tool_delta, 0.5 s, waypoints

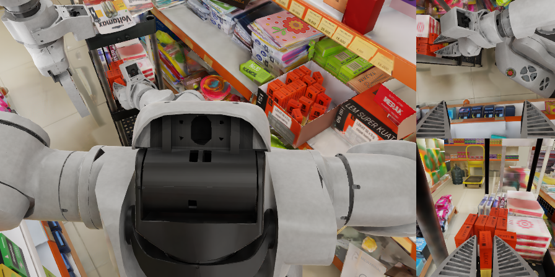R -288 713 799, -51 42 75, 82 0 57, 25. L -317 533 569, 0 99 16, 47 14 -87, 119. Camera 840, -1 78 63, 100 2 0

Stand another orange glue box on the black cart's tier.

R515500441500500500501 L500500500500500500500
